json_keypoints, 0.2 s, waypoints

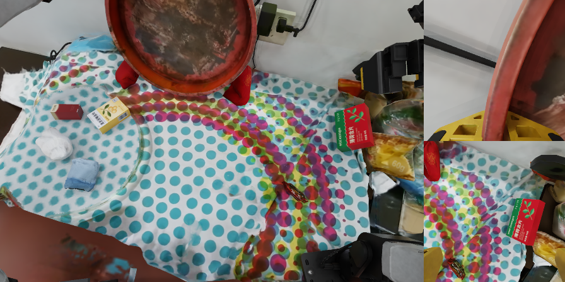R 280 -352 262, 47 1 -88, 2 -100 0, 93. L 587 60 297, 77 -54 -34, -59 -38 -72, 10. Camera 44 3 563, 43 -11 -90, -11 -99 6
{"right": {"points": [223.6, -353.1, 368.2, 279.2, -296.0, 262.2, 281.0, -408.8, 262.4]}, "left": {"points": [494.6, 124.6, 338.0, 578.2, 54.0, 286.6, 595.5, 65.3, 307.7]}}

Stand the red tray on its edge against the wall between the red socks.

{"right": {"points": [223.5, -353.1, 368.1, 279.1, -295.9, 262.1, 280.8, -408.8, 262.3]}, "left": {"points": [495.2, 124.1, 331.2, 584.4, 57.7, 285.0, 595.8, 65.8, 299.7]}}
